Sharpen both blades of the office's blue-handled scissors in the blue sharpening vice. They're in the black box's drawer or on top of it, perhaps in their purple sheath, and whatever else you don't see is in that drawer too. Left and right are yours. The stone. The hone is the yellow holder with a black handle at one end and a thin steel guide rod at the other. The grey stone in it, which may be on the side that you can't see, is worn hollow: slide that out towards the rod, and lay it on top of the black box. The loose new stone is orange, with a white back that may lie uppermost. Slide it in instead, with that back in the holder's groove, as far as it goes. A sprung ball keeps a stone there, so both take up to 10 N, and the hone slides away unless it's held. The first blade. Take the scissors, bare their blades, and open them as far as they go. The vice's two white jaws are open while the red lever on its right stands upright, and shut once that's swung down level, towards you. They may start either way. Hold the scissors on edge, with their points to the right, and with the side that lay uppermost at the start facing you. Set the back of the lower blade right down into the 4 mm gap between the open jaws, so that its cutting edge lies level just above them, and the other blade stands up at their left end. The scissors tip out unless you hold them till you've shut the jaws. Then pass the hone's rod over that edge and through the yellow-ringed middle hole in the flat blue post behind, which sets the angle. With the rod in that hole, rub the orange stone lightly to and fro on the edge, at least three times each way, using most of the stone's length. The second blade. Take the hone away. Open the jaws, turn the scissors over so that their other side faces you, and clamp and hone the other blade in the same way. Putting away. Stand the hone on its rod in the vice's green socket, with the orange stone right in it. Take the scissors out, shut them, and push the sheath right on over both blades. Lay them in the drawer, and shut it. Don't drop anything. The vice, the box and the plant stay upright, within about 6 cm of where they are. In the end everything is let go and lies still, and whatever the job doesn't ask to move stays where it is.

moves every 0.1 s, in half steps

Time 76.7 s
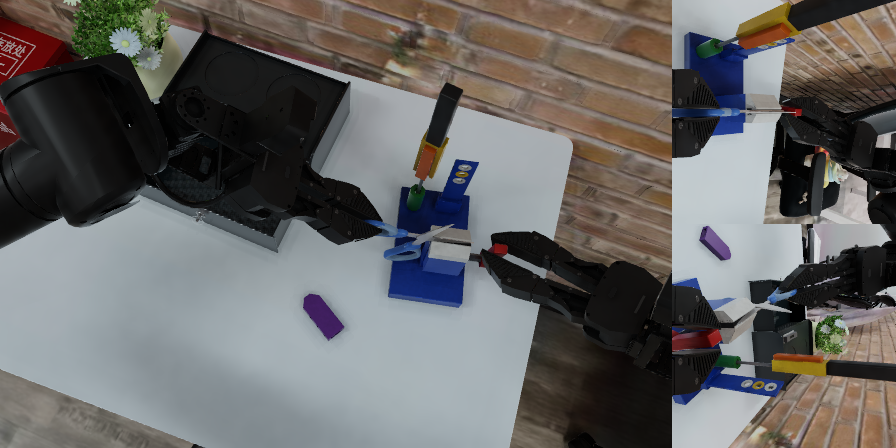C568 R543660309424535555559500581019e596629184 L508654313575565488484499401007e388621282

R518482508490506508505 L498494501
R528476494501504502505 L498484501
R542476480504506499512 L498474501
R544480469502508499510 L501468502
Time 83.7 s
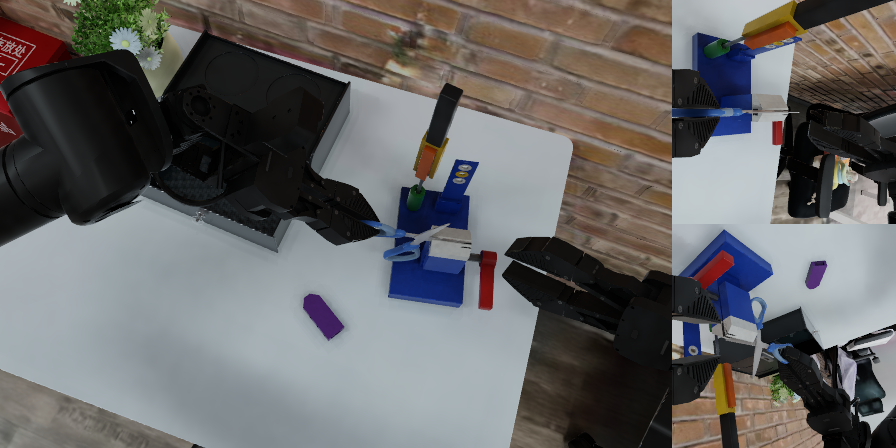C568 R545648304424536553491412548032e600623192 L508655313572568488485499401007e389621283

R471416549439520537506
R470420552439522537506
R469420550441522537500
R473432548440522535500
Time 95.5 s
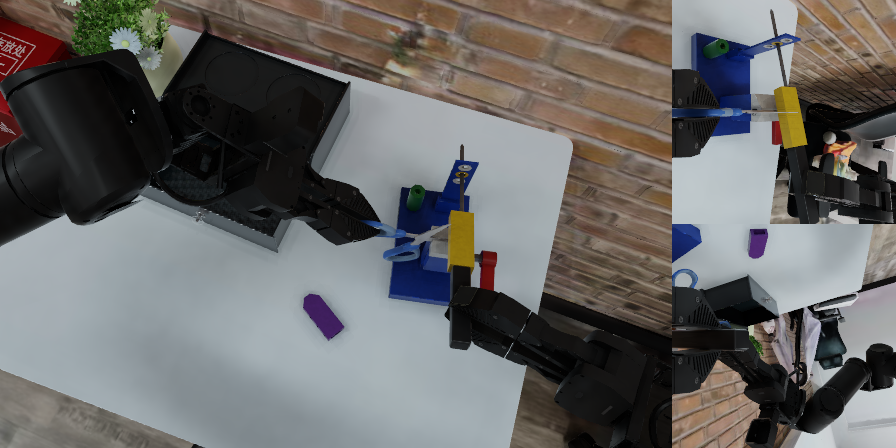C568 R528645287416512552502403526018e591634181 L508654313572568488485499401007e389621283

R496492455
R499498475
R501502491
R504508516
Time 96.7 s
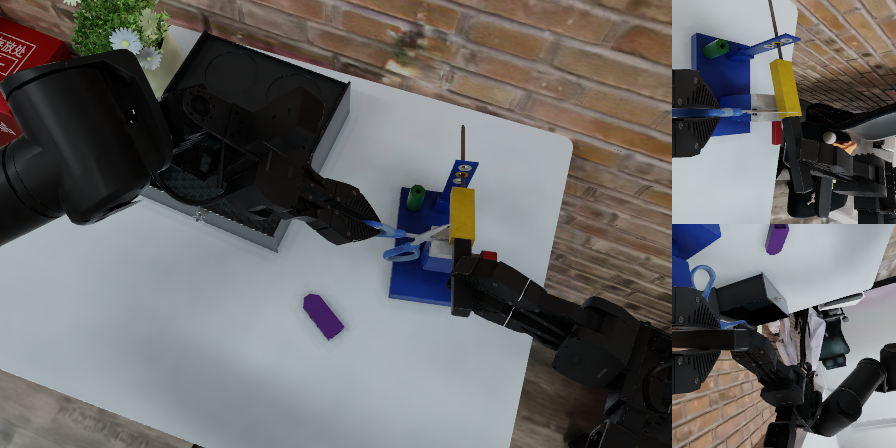C568 R529648298416512552502403526018e590635190 L508654313572568488485499401007e389621283

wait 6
R498498484
R497494469
R497490456
R495490453
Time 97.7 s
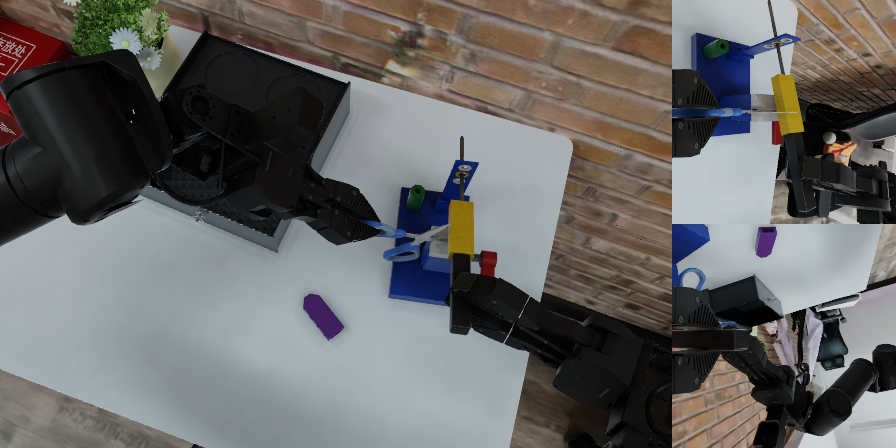C568 R528646291416512552502403526018e591634184 L508654313572568488485499401007e389621283

R495490451
R497490452
R499484462496502500490
R499476475494502500490
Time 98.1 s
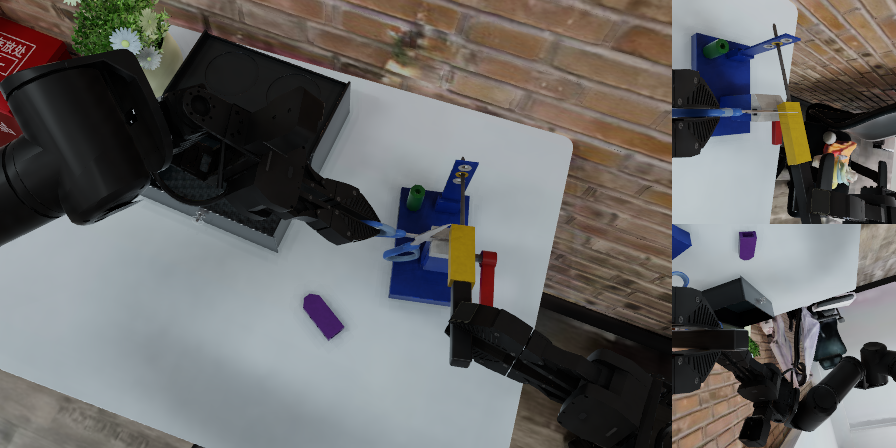C568 R527643283416513553503404528018e593631175 L508654313572568488485499401007e389621283

R497476463
R496476448498500501490
R497458458486500503490
R499440475475500503490
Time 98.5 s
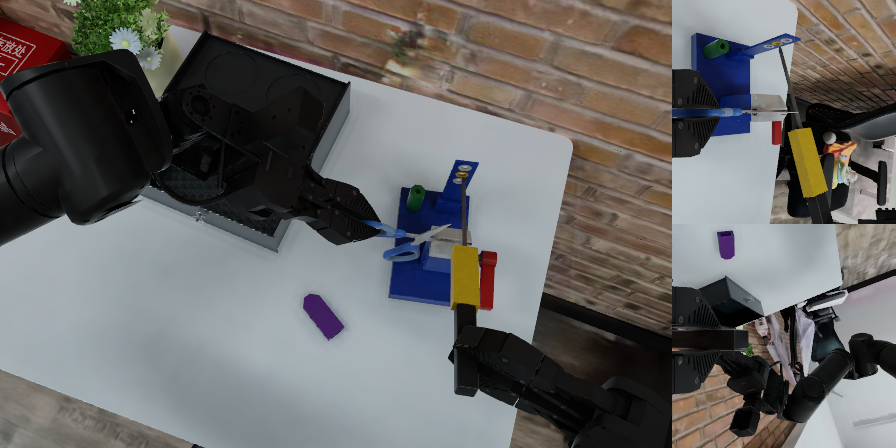C568 R526635276416515552505407536018e597623168 L508654313572568488485499401007e389621283

R501422508458498503490
R500408534446498505490
R500418558450498503490
R500434568453498505490
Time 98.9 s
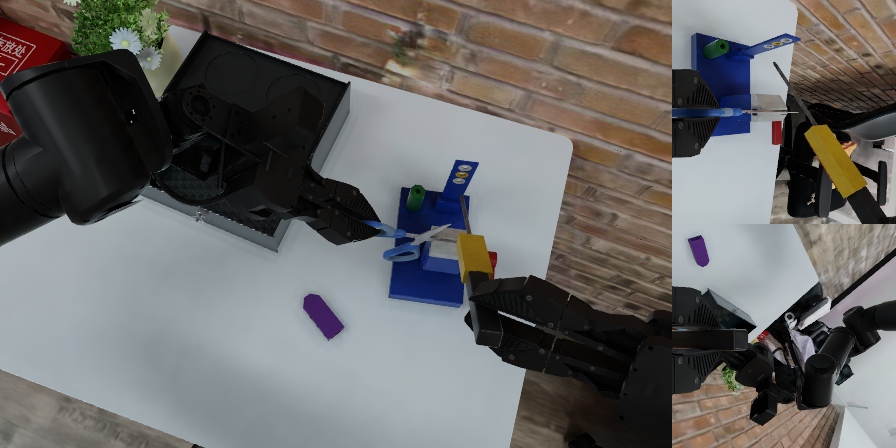C568 R527620284415530542509428569018e606610176 L508654313572568488485499401007e389621283

R501436583454498508490
R499432590456500508490
R496436606455508510490
R493440615451514512490
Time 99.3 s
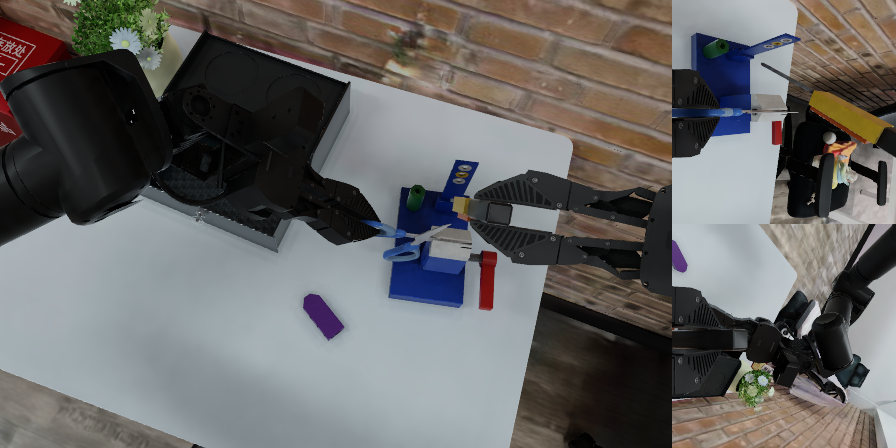C568 R527611300413538533514456589018e605614197 L508654313572568488485499401007e389621283

R485460623454526513490
R481474627460536513490
R480488614464536513490
R480492603468534512490
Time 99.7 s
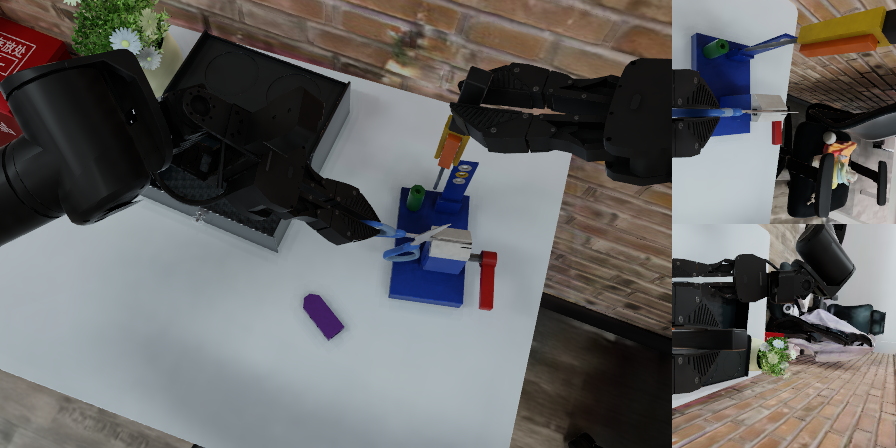C568 R525607325418541540539489591018e598611221 L508654313572568488485499401007e389621283

R486506567479522508490
R490516531491508505490
R500516513
R502508506
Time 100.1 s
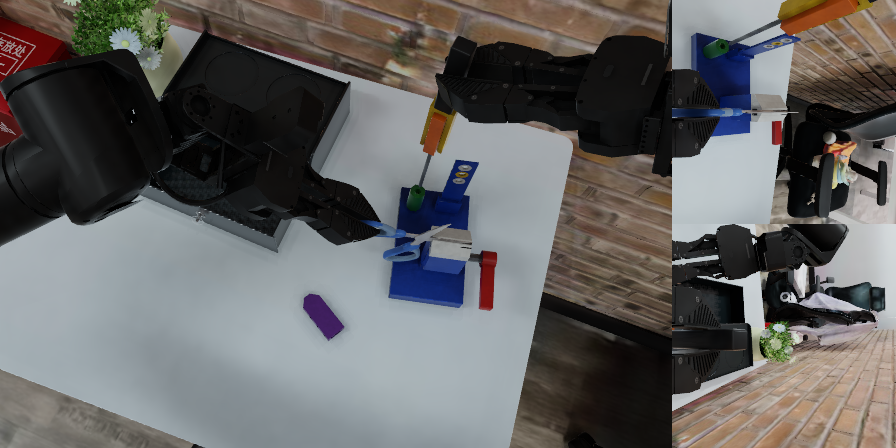C568 R522610334420542543548501588018e593611229 L508654313572568488485499401007e389621283

R503500503
R503498503
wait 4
R502512499
R501526497
R501532497
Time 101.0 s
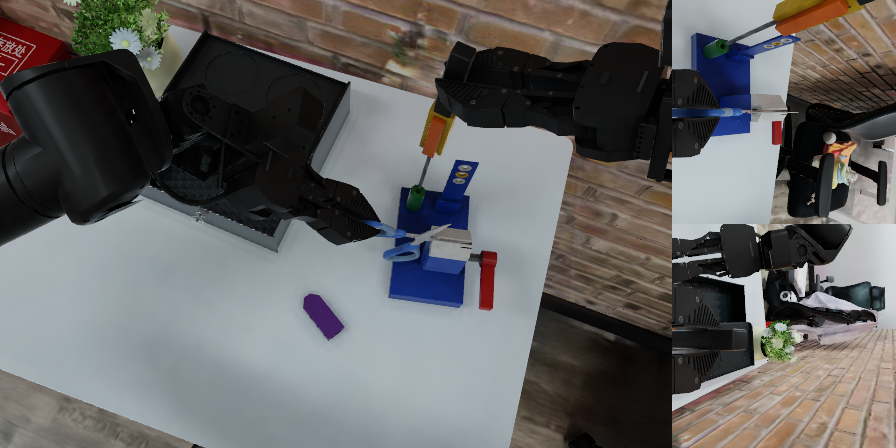C568 R523612334420541544548500588018e593613228 L508654313572568488485499401007e389621283

R501530497
R501538497
R502552499
R502556499
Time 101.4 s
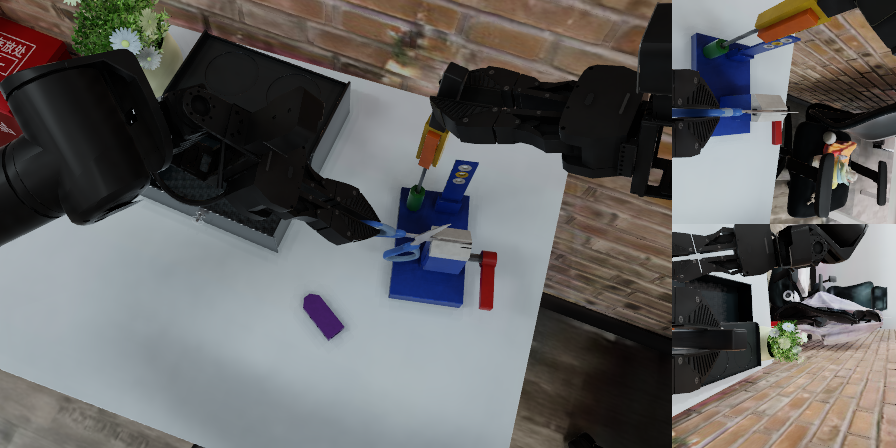C568 R522620334420541544548500588018e593616225 L508654313572568488485499401007e389621283

R502552499
R501532497500502500523
R501514497500502500523
R502502499500500500520
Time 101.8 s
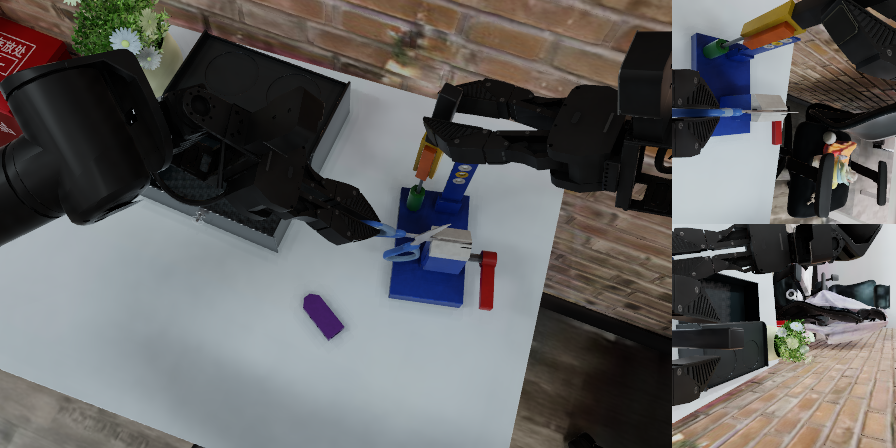C568 R522625334420541544549500587035e592618223 L508654313572568488485499401007e389621283

R504500500500500500508
hold
hold
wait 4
R516492492
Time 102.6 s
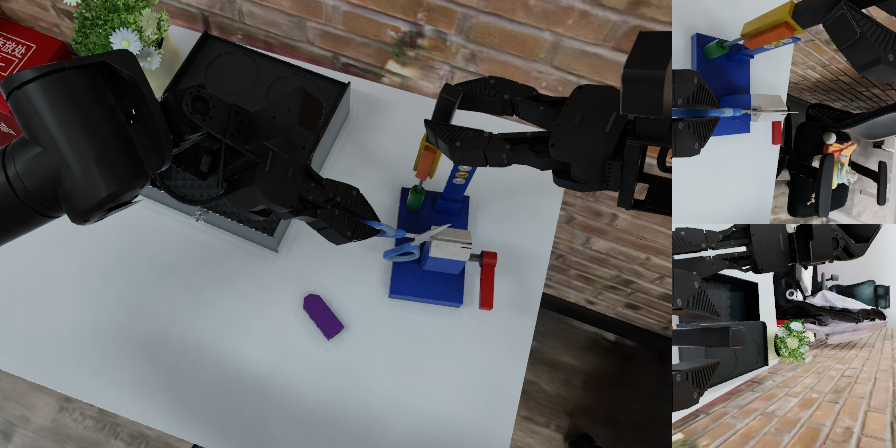C568 R523625334420541544548500587039e593618222 L508654313572568488485499401007e389621283

R532484482
R558492461514496493500
R572506441528490483500
R570538436540484475500
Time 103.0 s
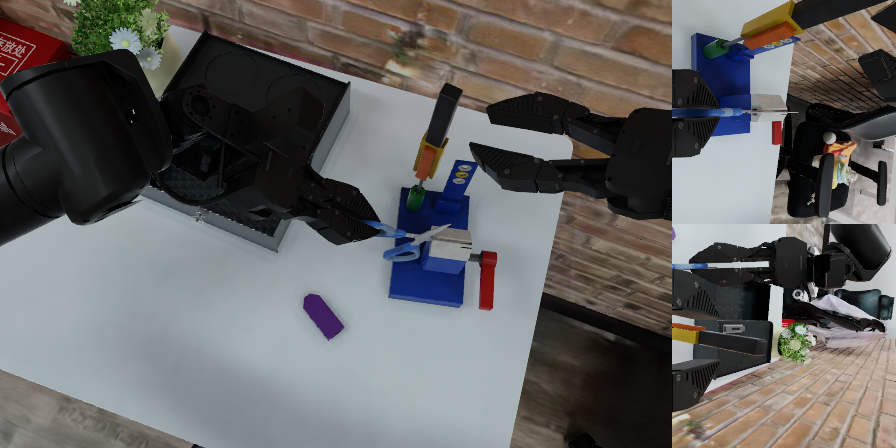C568 R533623327421541546545487589039e599617213 L508654313572568488485499401007e389621283

R555556435551478471500
R546570434549478471500
R545572437549480471500
R540574441551480471496
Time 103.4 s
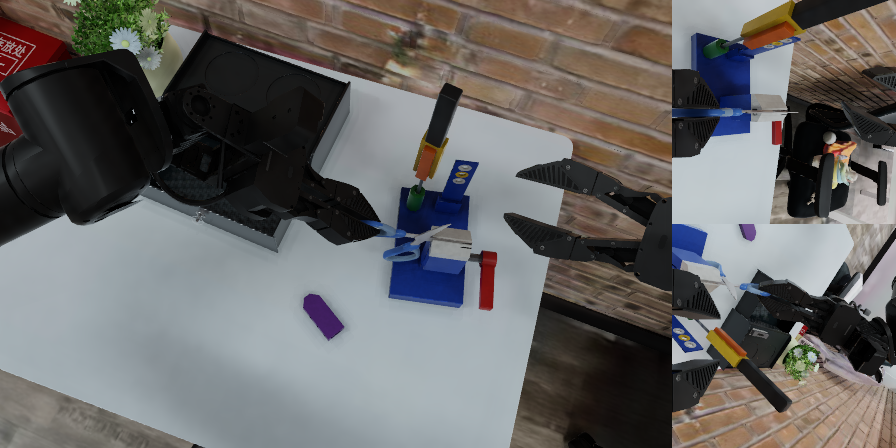C568 R544635312422539549518439577039e602620196 L508654313572568488485499401007e389621283

R535576444551480471500
R526582448552480468495
R518586451556478467500
R509582454553480470500e465546502
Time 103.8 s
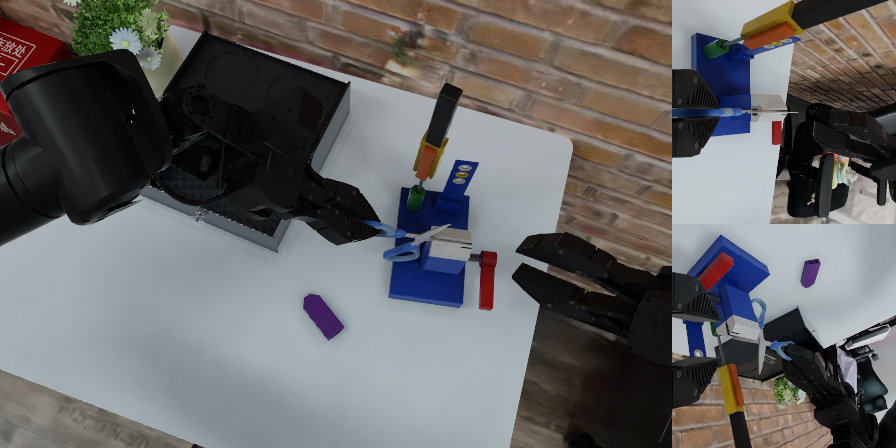C568 R549652301424538552487412545035e598626192 L508654313572568488485499401007e389621283

R506574464548482474500e458550503
R500560472543486478500
R501548478537490480500
R488540492531492486492
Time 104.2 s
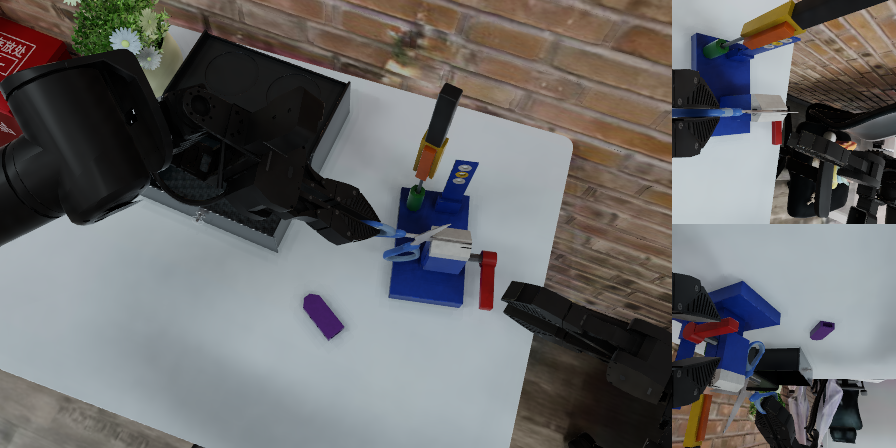C568 R548666295425537554466407516033e590635192 L508654313572568488485499401007e389621283

R474536505527492488492e480518492
R466522517517494494490e502498493
R462522514503496497493
R474506512490504508494
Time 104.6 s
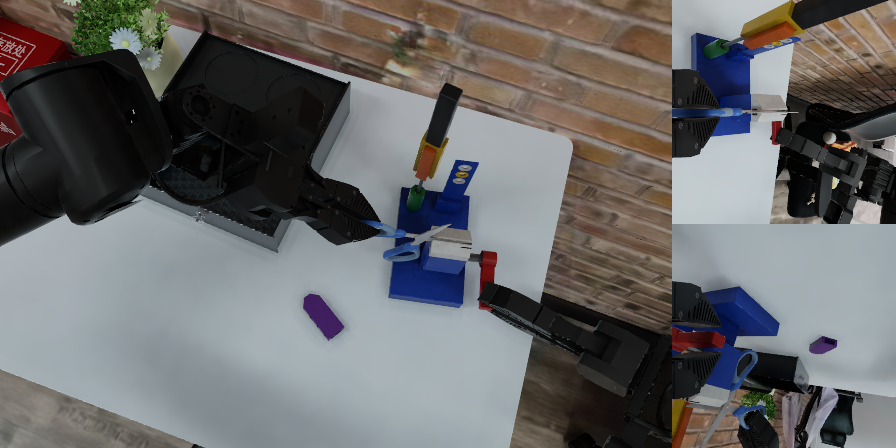C568 R543671297425535556463407507023e588637192 L508654313572568488485499401007e389621283

R488490507480508516500
R498482505468514524495e521482494
R498476505460518532500e526478484
R499484503451520535500
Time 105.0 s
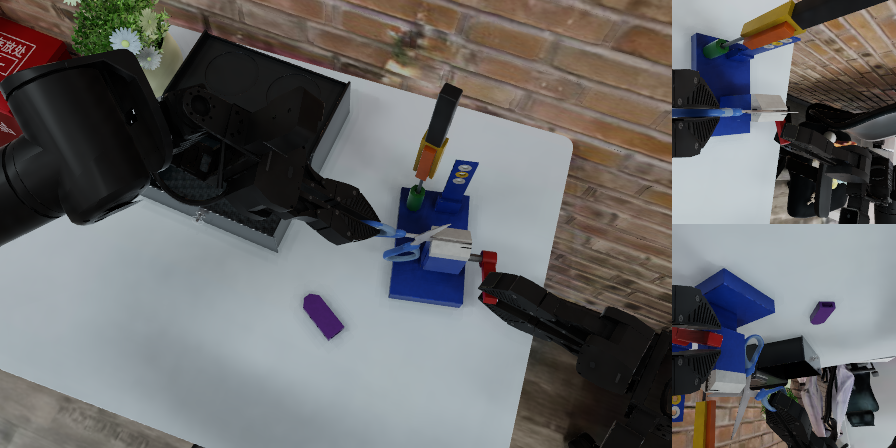C568 R543667299425534556484407534019e590635190 L508654313572568488485499401007e389621283

R498482505446522539500
R495482510446524539500
R495480510447524541500
R494480513447522541500
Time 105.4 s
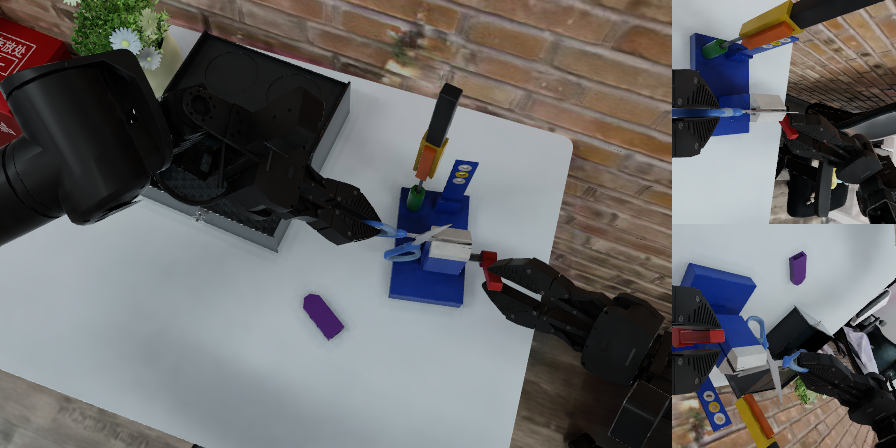C568 R544663302425535556515426565019e592633185 L508654313572568488484499401007e389621283

R494480517447522541500
R495480521449524540500
R496480523449524540500
R499482526448522538500
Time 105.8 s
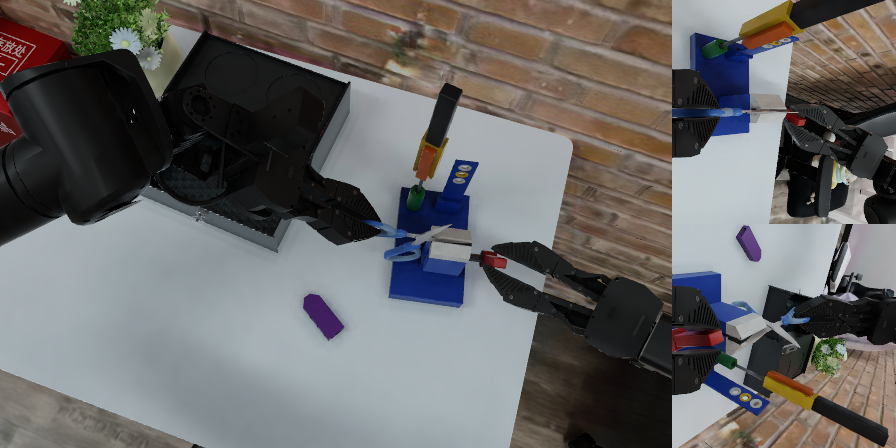C568 R544661306424535556549473583019e594631183 L508654313572568488485499401007e389621283

R500484530452522537500
R501486527465516528500
R502486523477512519500
R515482505490508508506 L500484500
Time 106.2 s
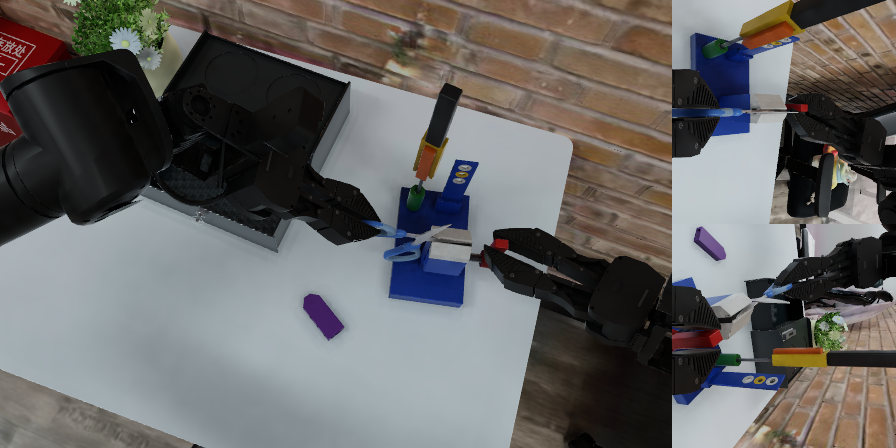C568 R544659310424534555559503580019e595630185 L508654313572568488485499401007e389620283

R528478490500502500506 L500466500
R533474473499500496512 L498452501500512500494
R525466465497500497510 L496450500500522500494
R489444464494498489506 L491460503502538499494
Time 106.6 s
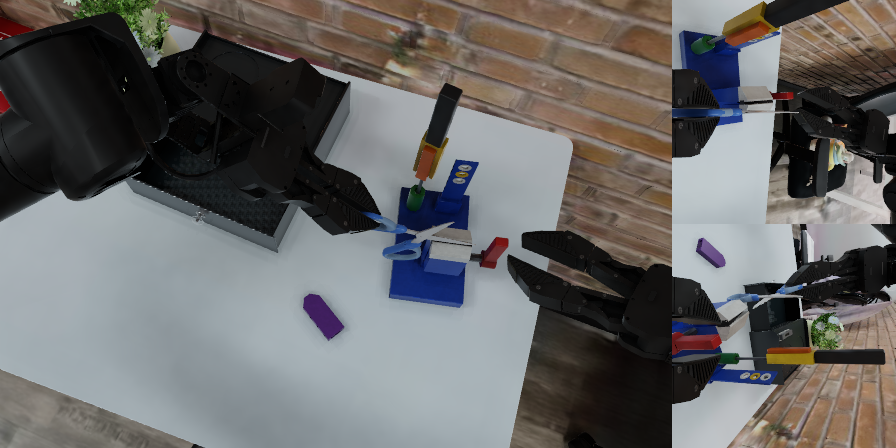C568 R549653306424536555560503580029e598626181 L507646312571568481476498403007e390617286

R455432465491496480500 L485468501502556499494
R433412463492492477500 L487482505501546502494
R431406464492492477500 L492488507500530500494
R434412471494492479500 L498494505502514499494
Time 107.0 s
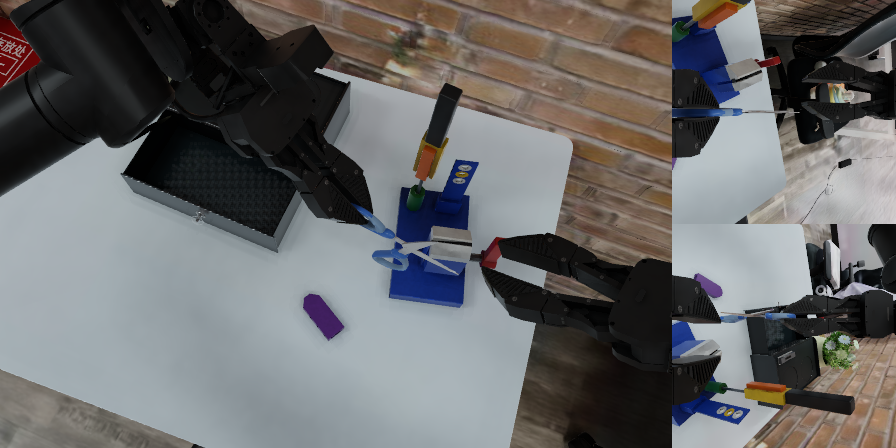C568 R536637297430553548557502582031e605616185 L504641311561568459445498417007e397613292

R437416480495492481500 L500500504
R447442496498494488500
R462458512504496494500
R479484508
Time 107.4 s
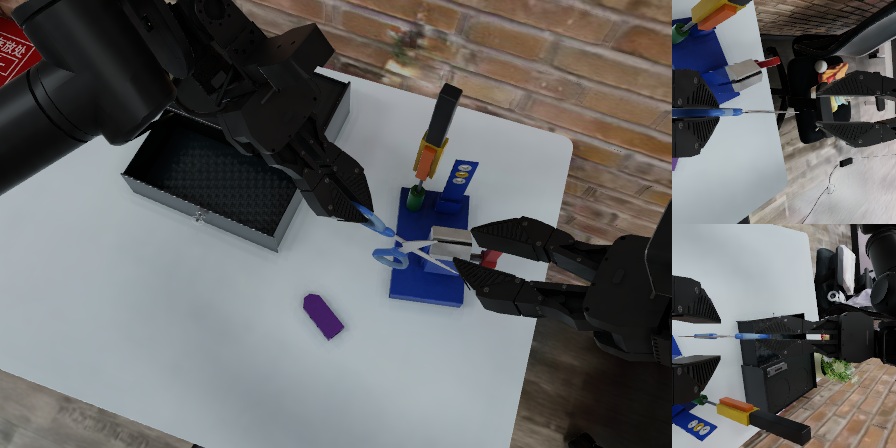C568 R528627296432559545555499584031e605614198 L504641311560568459444499417007e397613293

R491494503e492510514
Re493510505
R495500498
hold
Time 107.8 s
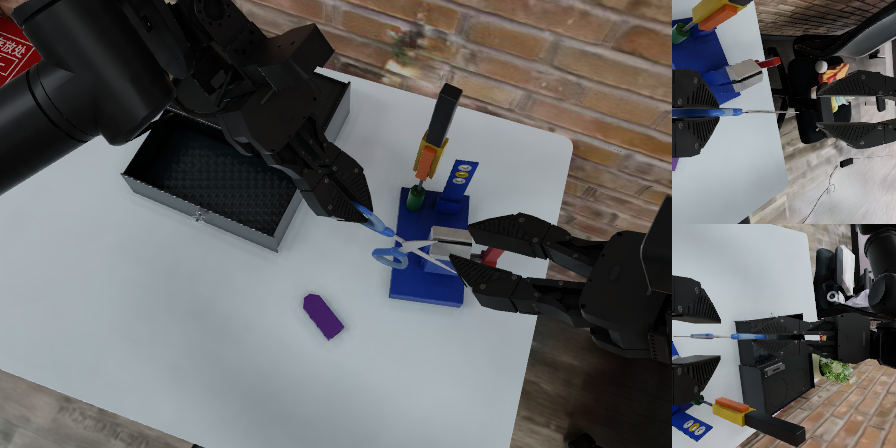C568 R527626297432559545555499584031e604615199 L504641311560568459444499417007e397613293

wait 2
R487510505498500501495
R479520512499500503495
R468532516501500502490
R461540521500500500492
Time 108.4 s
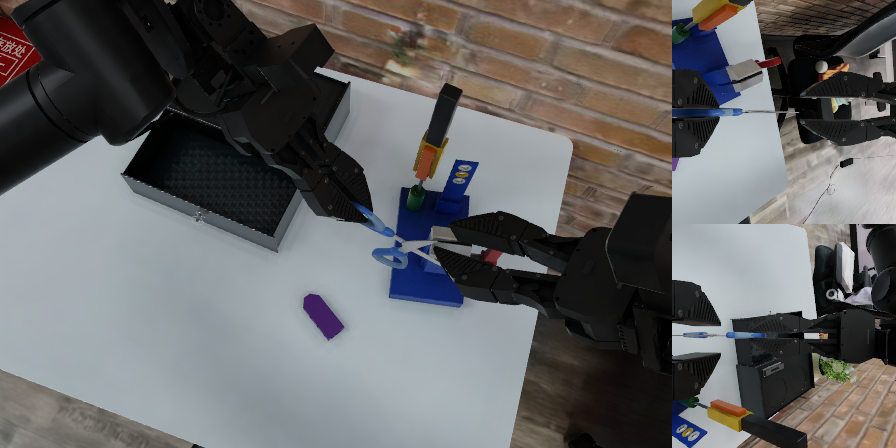C568 R523631300433558546555499583024e602618202 L504641311560568459444499417007e397613293

R461534515498498501490
R468526512498498501494
R484514508498500501480
R494504502500500500482
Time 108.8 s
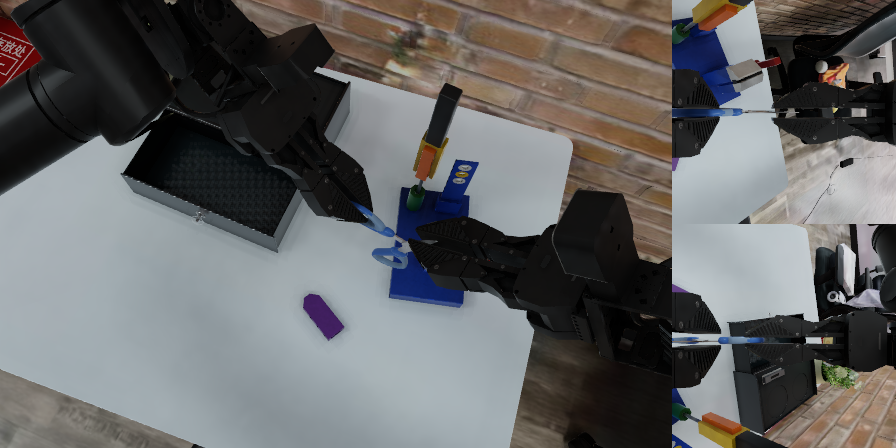C568 R518635302432558544555500584006e599621205 L504641311560568459444499417007e397613293

R501500502500500500490
hold
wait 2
L500500500498500501522
L500500500498500501522
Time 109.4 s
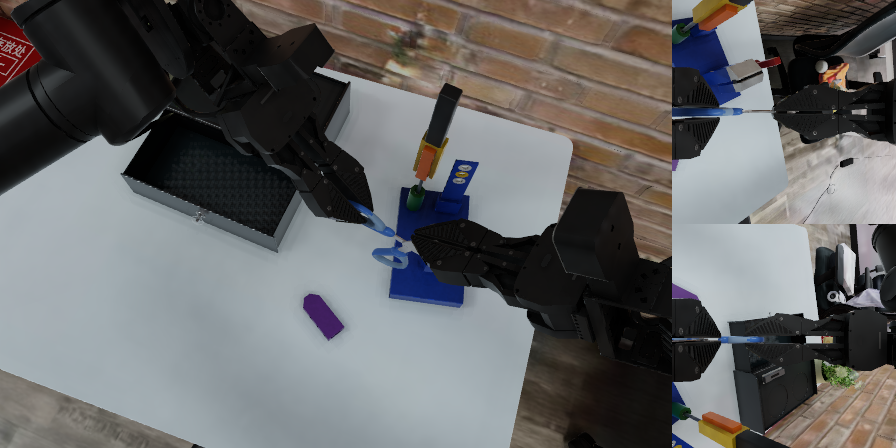C568 R518635302432558544555500584002e599621205 L504641311560568459444499417015e397613293

L501500502500500500518
L500498500500500500507
L502498499
hold
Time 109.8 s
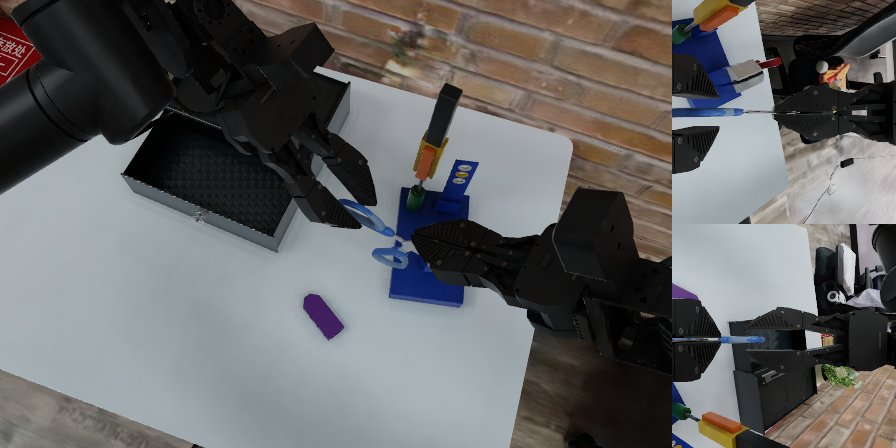C568 R518635302432558544555500584002e599621205 L504641311560568459445499417027e397613293

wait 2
L489486506
L476474515
R499500498509494495499 L465460528499500498500
R498502494517486489499 L460454532499500496500
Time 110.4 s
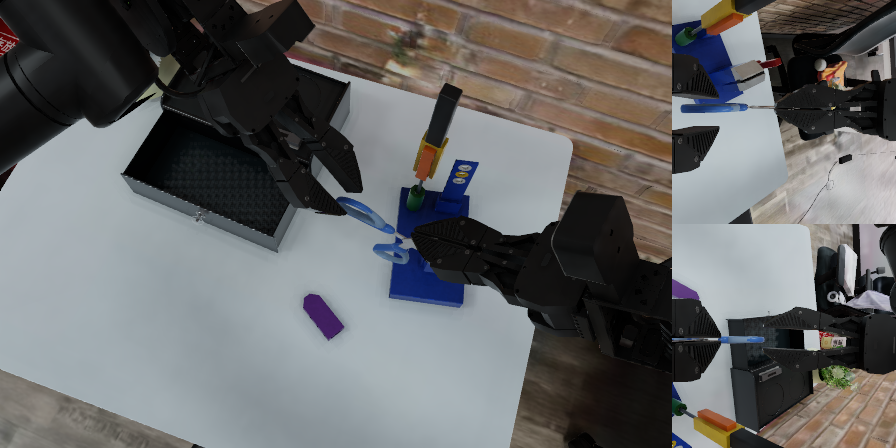C568 R518634302432558545552494585002e600620204 L499635314560568457444498417027e395611293

R495506487532472477499 L473478525493498488500
R494510485542462470499 L488502513488498479500
R494516479550454462499 L491520505486498480500
R497516480558448460499 L491516505489496483500
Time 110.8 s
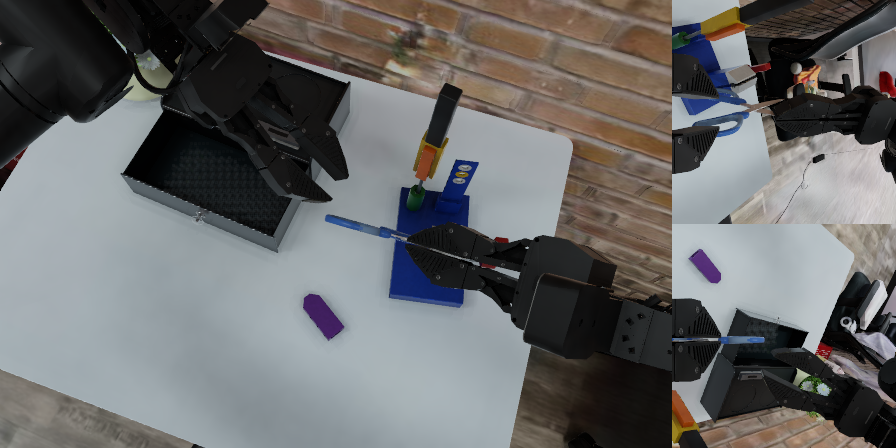C568 R517634300432557546519453586002e605614197 L496634316569556453444500417027e393613290

R501522478558446460499 L493508505492498490500
R505524483558448460499 L495504504
R506522487559448459499
R509520490563448458499
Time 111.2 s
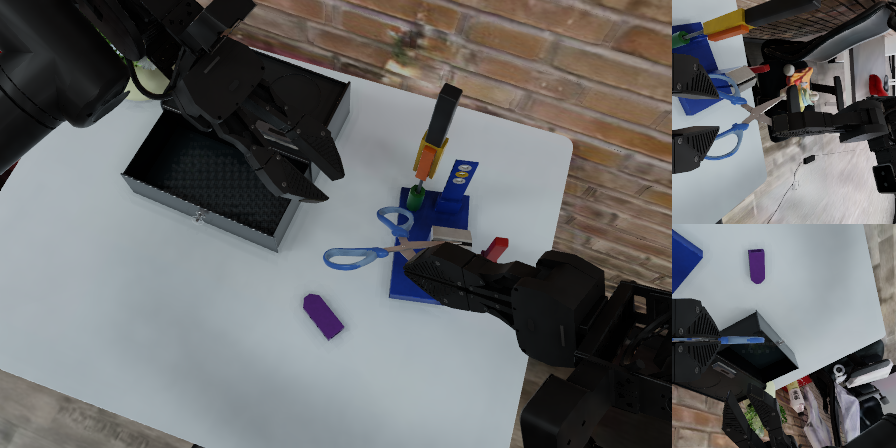C568 R516637296432558544474424559002e607612194 L496635317570553453444499417027e392615289

R511516496565446457499
R510514498567442456499
R513508506567442456499
R514506508568444458499
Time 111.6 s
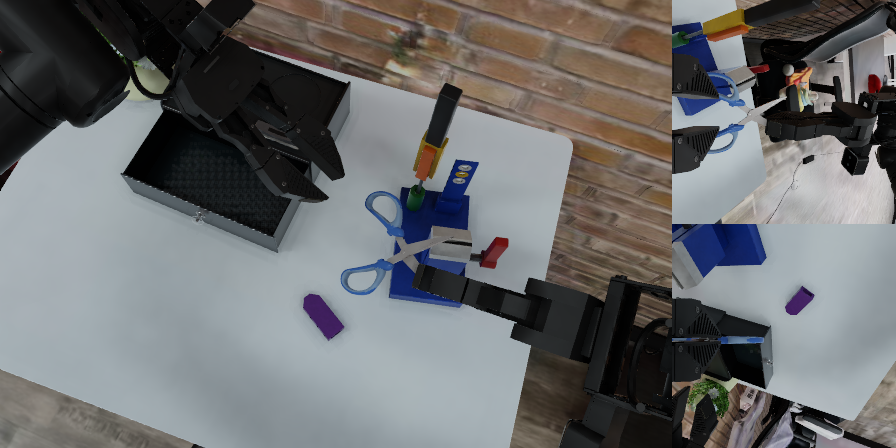C568 R519643295432559544431428489002e606611201 L496635317570553452444500417027e392615289

R513498512565448461499e488510532
R512498510557452464499
R506492511555456469499
R503492508550458469499
